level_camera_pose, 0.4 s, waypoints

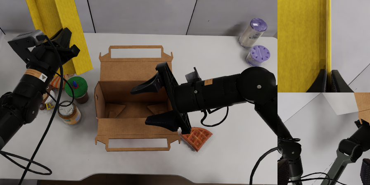R 17 497 189, -87 49 1, 39 71 -59, 74. L -183 508 388, 29 10 95, 83 -52 -20, 5. Camera 863, 1 91 40, 100 -1 0
R504624297413549501539571441074 L454627347529510595583448480005

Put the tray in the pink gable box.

R504611303404528504517568428085 L464616328547486587561434457000
